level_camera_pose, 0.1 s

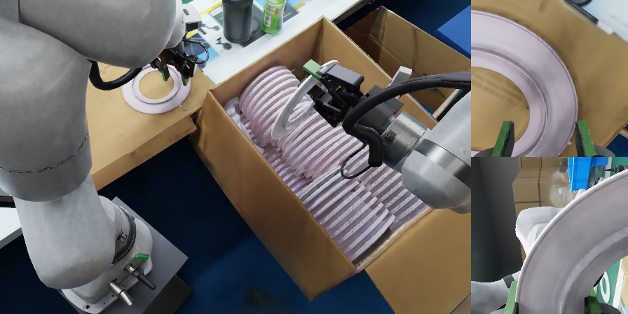R 135 548 418, -72 -1 69, 0 100 1, 49. L -163 810 611, 1 100 -5, 95 -2 -31, 53. Camera 863, 0 91 42, 100 0 0
R534637355428499569500600501049 L459702403501600495595498469053

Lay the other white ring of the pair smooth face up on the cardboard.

R534637355428499569500600501010 L469688397522597487591475467070
